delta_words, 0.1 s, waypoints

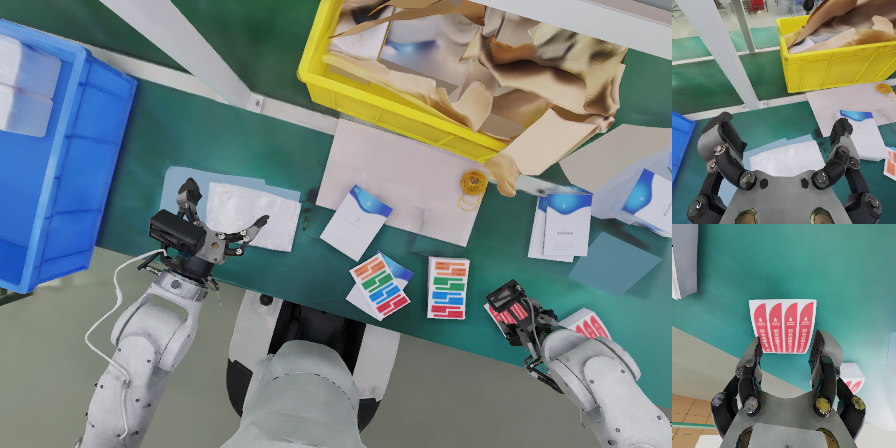R 399 758 -284, 1 100 0, 81 -1 58, 68. L -182 574 -10, 42 29 86, 90 1 -44, 120. Camera 782, -1 100 -10, 100 1 0

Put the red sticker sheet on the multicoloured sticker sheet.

R left 1 up 1 cw 1 open 22
